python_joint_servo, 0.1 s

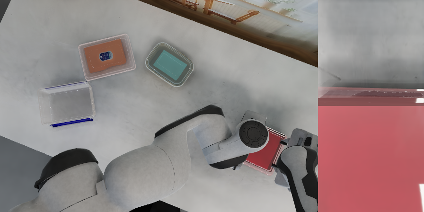R joints -45 32 20 -117 7 140 -79, 523 -438 71, 0 29 -96, 100 1 0, 77. L joints -27 50 -20 -89 6 146 -89, 513 -301 74, -2 -25 -97, 100 0 -2, 77. Camera 438 -14 973, 8 4 -100, 40 -92 0
right.servo_j([-0.779, 0.565, 0.341, -2.050, 0.127, 2.446, -1.380])
right.gripper.move(0.077)
left.servo_j([-0.473, 0.880, -0.353, -1.552, 0.112, 2.546, -1.554])
left.gripper.move(0.077)

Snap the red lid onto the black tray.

right.servo_j([-0.763, 0.574, 0.332, -2.066, 0.125, 2.493, -1.348])
right.gripper.move(0.078)
left.servo_j([-0.482, 0.943, -0.350, -1.480, 0.119, 2.559, -1.526])
left.gripper.move(0.078)
